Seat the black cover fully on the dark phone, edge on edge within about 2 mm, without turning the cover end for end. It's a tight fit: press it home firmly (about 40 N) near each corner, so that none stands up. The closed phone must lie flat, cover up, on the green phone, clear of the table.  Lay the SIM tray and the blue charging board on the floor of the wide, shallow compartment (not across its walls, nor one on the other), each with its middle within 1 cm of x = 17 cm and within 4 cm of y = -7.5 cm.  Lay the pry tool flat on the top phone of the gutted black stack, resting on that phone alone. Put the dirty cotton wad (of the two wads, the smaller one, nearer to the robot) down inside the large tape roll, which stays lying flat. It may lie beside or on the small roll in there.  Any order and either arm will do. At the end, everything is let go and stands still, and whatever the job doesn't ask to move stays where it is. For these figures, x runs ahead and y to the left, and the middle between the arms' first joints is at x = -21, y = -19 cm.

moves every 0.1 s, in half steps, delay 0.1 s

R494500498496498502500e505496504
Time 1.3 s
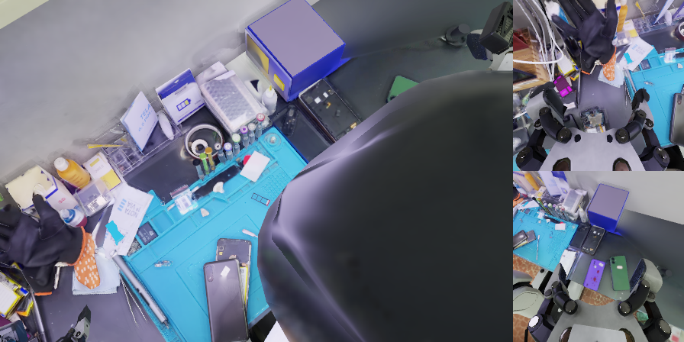C571 R583659351429559539550503587120e640659260 L411686248467559573592503540120e494672158

R478500492488494506500e517482514
R459504484472490509500e531462528
R441508475458488510500e543442545
R431516464446486510500e547426559
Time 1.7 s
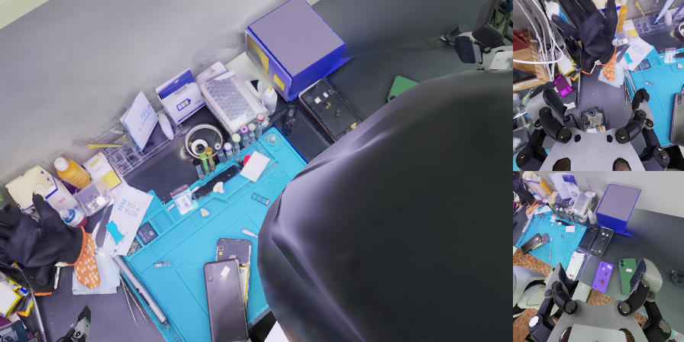C571 R577659349424559527545518587120e644654264 L411686248467559573592503540120e494672158

R424528454431486506500e543416574
R423540445418490500500e532410591
R427550435411494492500e519408600
R434560429407498481500e501414607
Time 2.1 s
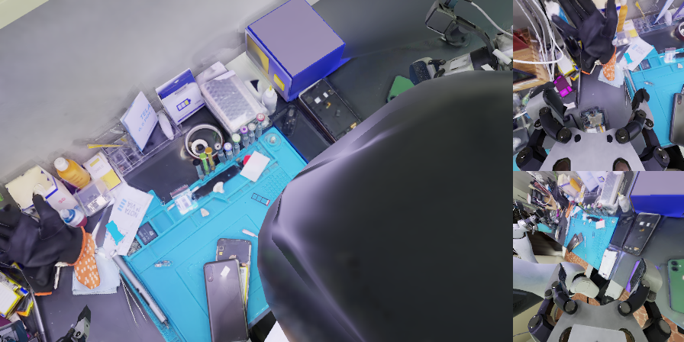C571 R561663338420559490537563568120e651638280 L411686248467559573592503540120e494672158

R442570422405500471500e484424611
R455574419411502464500e468440608
R468576419418502459500e459454598
R478568423428502459500e455468587
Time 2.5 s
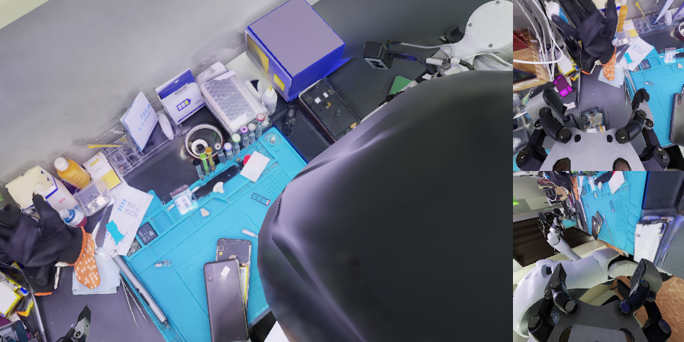C571 R550674325429555456551583522120e649624299 L411686248467559573592503540120e494672158

R487560433442500460500e456482570
R495546447458500469500e464492551
R500528469477500481500e477496528
R503514487491500492500e491500511
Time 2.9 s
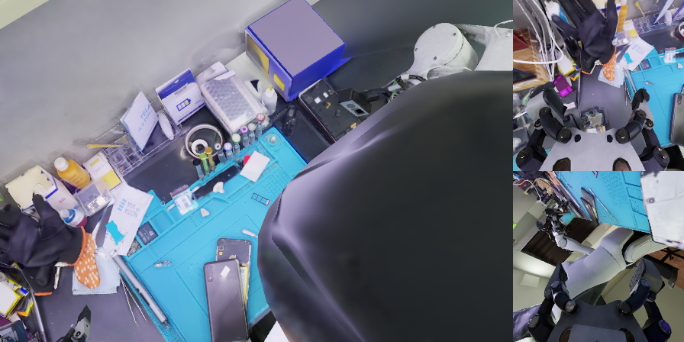C571 R546685311442548434572568486120e640620314 L411686248467559573592503540120e494672158

R500504497
hold
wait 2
R496504499e495500506
R483508496503496497500e486498517
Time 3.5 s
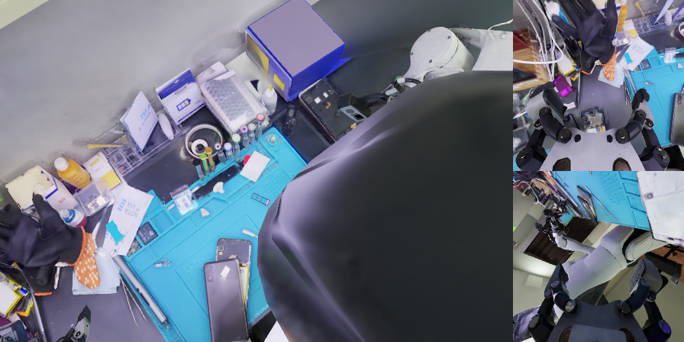C571 R546686310443547433573566485120e639620316 L411686248467559573592503540120e494672158

R464514491507492495500e472498531
R447520483511490493500e457496543
R436526471516486490500e444492553
R428528465522482489500e428488560
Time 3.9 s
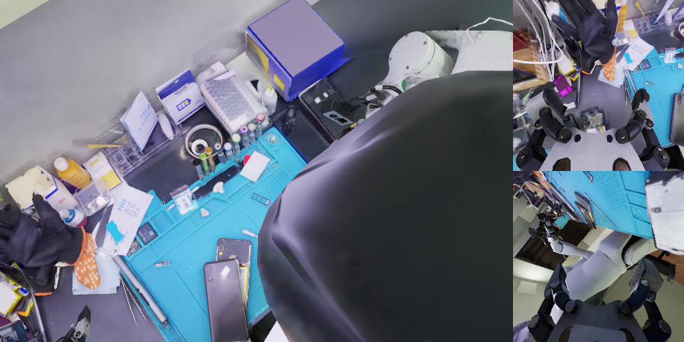C571 R539689309447552433576564490120e634619321 L411686248467559573592503540120e494672158

R424532457524478489500e413484563
R428538449529476487500e398482562
R436542443534472487500e388478556
R446544440537470489500e377472547
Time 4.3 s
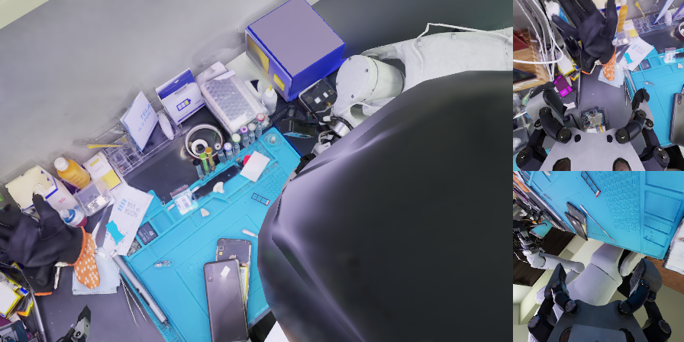C571 R523699300463571440582555515120e614616334 L411686248467559573592503540120e494672158

R456546441542468490500e370468533
R469546446546466491500e366466522
R478540451548462495500e366466507
R486536460548462498500e369466494
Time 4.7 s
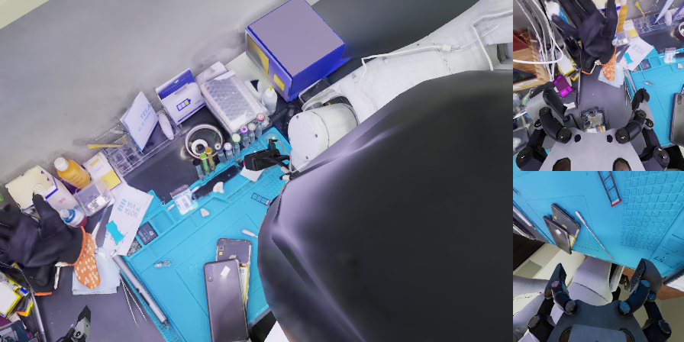C571 R514709290480589460578539548120e588610340 L411686248467559573592503540120e494672158

R490532468547462499500e373466482
R495526478544462503500e382468471
R495518483540462504500e395470464
R497512487537466505500e408476461
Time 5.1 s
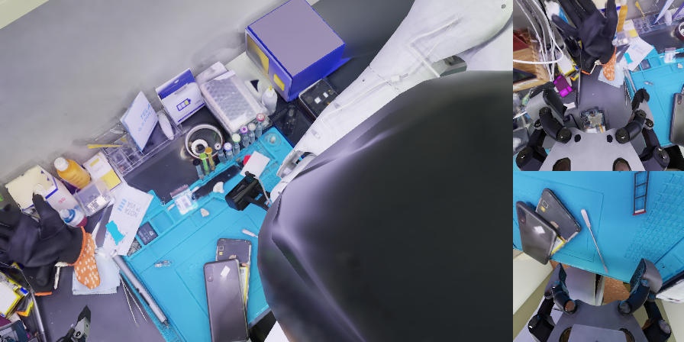C571 R511715284486598488562518576120e563603337 L411686248467559573592503540120e494672158

R498508490533470507500e423480461
R498504493526474506500e439484464
R499502494519480502500e457488473
R498500499512488502500e475492483
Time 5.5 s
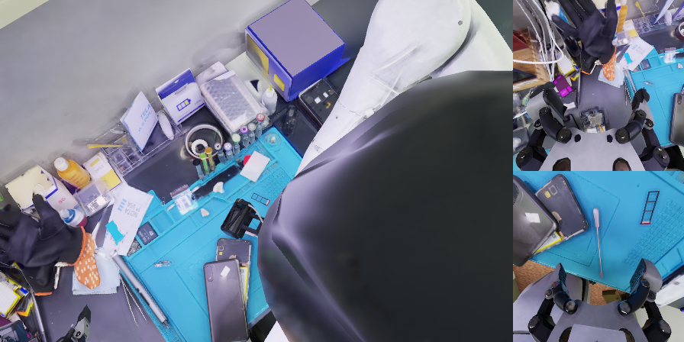C571 R511717283482598506545502589120e549600330 L411686248467559573592503540120e494672158

R498500499504494501500e491496492
hold
hold
hold
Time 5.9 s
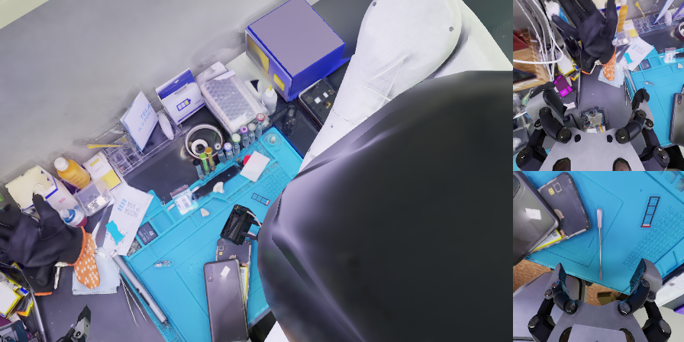C571 R510717283481598509541500591120e546599328 L411686248467559573592503540120e494672158

hold
R502500501500500500460
R502502501500500500460
R500504500500500500460e479476478
R500504500500500500460e474470471
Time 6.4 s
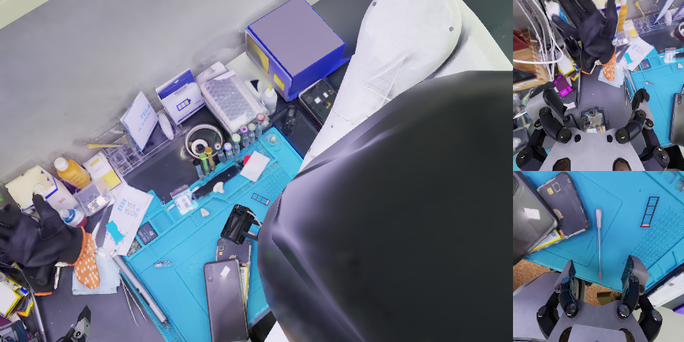C571 R511717282482598508541500591083e546599328 L411686248467559573592503540120e494672158

R497502507502500501460
R498502506502502501460
R497504503500500500463e487486484
R499504502500500500476e484484482
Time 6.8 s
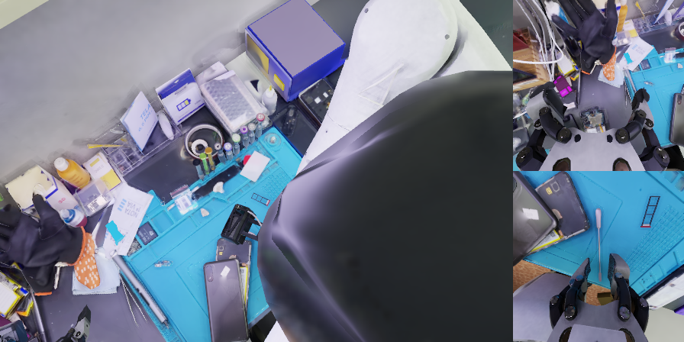C571 R511718283481598508541500591025e543595324 L411686248467559573592503540120e494672158

R498508506502500501491
R499514502
R500518500
R500518497e485506490
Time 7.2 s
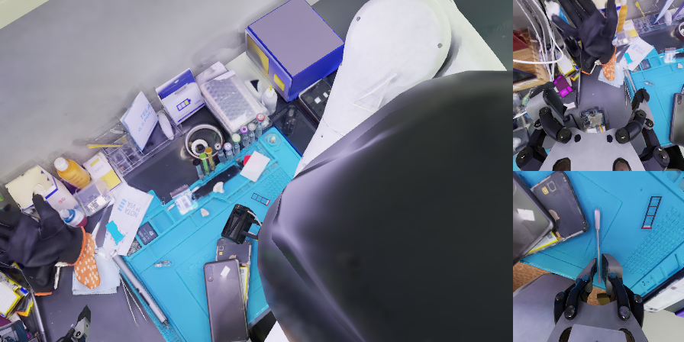C571 R510720283481598509541500591008e540594322 L411686248467559573592503540120e494672158

R500514497e484502487
R500510500
R499508502
R498506499
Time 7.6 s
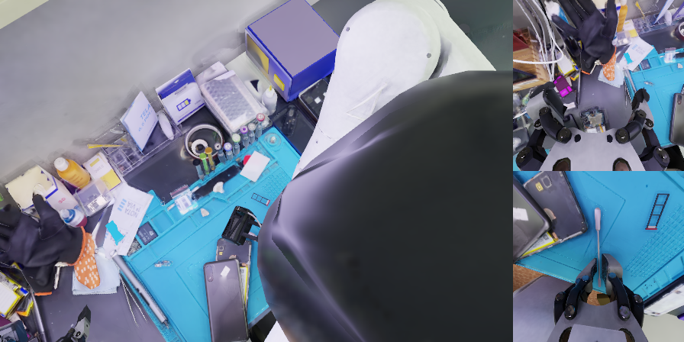C571 R511722283481598509541500591008e538595321 L411686248467559573592503540120e494672158

R500504497
hold
R498504499500500500492
R498504499500500500492
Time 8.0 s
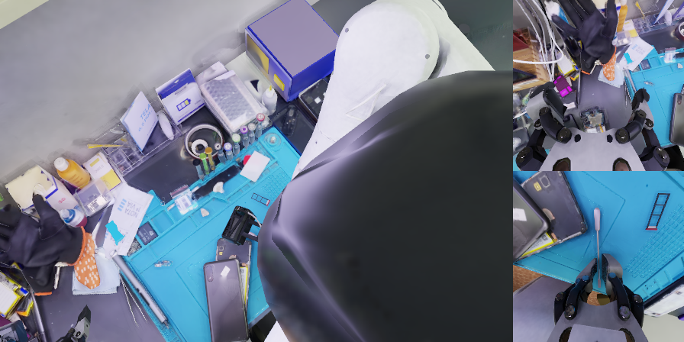C571 R510723283481598509541500591005e538595321 L411686248467559573592503540120e494672158

hold
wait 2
R500490500
R500478500
R498470499
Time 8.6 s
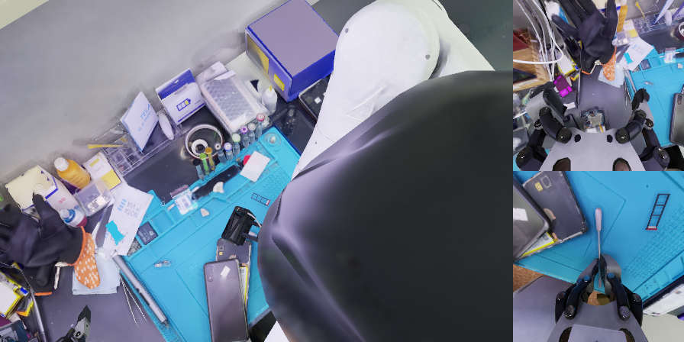C571 R511722283481598509541499591002e538595321 L411686248467559573592503540120e494672158

R500470500
R500478500
R499490502
Re498492493
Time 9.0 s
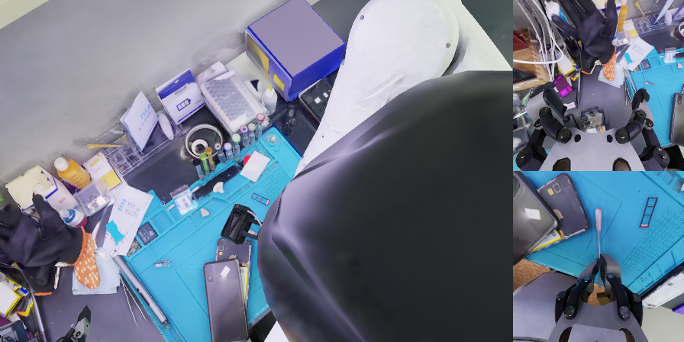C571 R510717283481598509541499591002e540591321 L411686248467559573592503540120e494672158

Re497494495
hold
hold
hold
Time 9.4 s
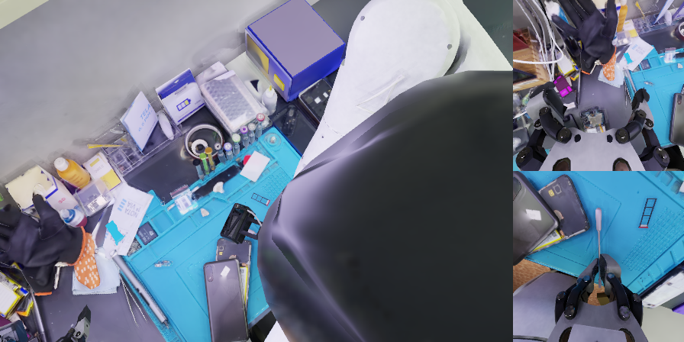C571 R510717283481598509541499591002e540590320 L411686248467559573592503540120e494672158

R504492524501502498498e516490508
R520474583507508495498e557468528
R541452647513516493498e606448545
R559438669515522491499e634444545
R564440643512522492498e631454532
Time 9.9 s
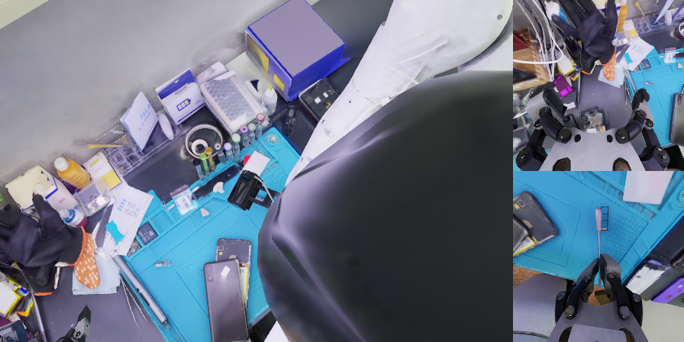C571 R517710303487598515546492588002e553583326 L411686248467559573592503540120e494672158

R548458590507516495498e593474516
R521482535501508498499e542490506
R505494507
hold
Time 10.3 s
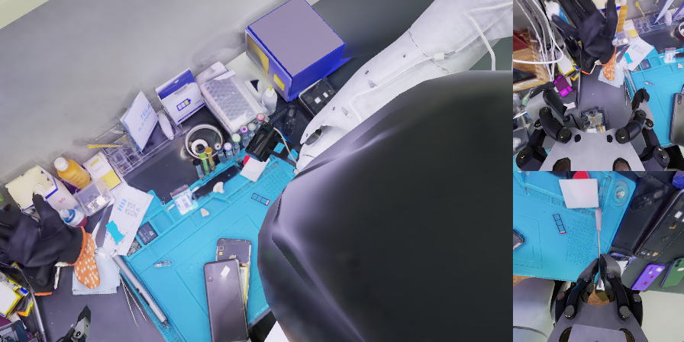C571 R524704318492598520554487583002e570578329 L411686248467559573592503540120e494672158

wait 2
R500506526499508504499e515506507
R508518589494526511498e550518520
R535536663491544514499e588532531
R586552699491552514498e608544529
